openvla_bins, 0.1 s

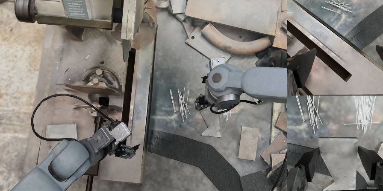R 215 43 1319, 1 27 96, 100 -6 1, 60. L -40 120 1251, 48 -14 87, 60 77 -21, 86. Camera 1434, 0 -27 -96

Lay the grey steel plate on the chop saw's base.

119 129 125 127 134 152 47 142 128 128 127 126 117 217
